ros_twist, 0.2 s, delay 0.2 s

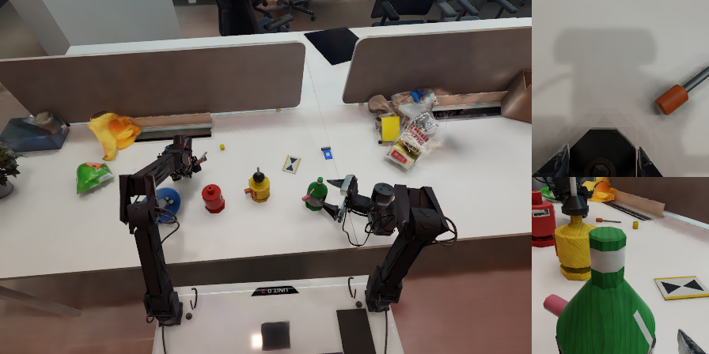R 335 -202 94, 51 85 -13, 86 -51 4, 87. L 507 309 34, 45 19 -87, 40 -91 1, 40. Camera -153 14 913, 57 -2 -82, -6 -100 -2

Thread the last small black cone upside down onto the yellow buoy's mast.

right_twist: {linear: {x: 0.080, y: 0.129, z: 0.227}, angular: {x: -0.10, y: -0.39, z: 0.23}}
right_gripper: {position: 0.087}
left_twist: {linear: {x: -0.011, y: -0.260, z: 0.120}, angular: {x: -0.44, y: -0.23, z: -0.66}}
left_gripper: {position: 0.000}
